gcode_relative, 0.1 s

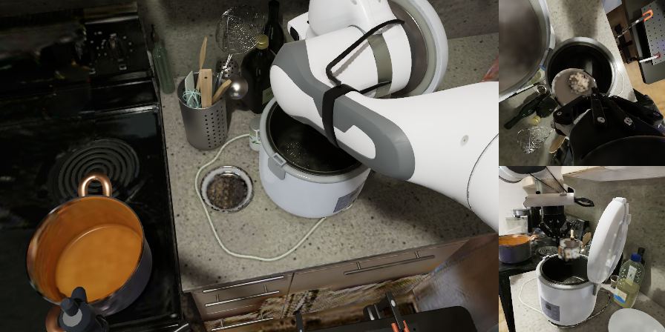R 510 17 306, 9 -6 -99, -87 49 -11, 3. Camera 33 248 973, 51 -10 -86, -19 -98 0

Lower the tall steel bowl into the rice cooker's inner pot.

G91 G1 X1.6 Y-1.9 Z-10.6 A-0.1 B0.0 C-0.7 S0.1
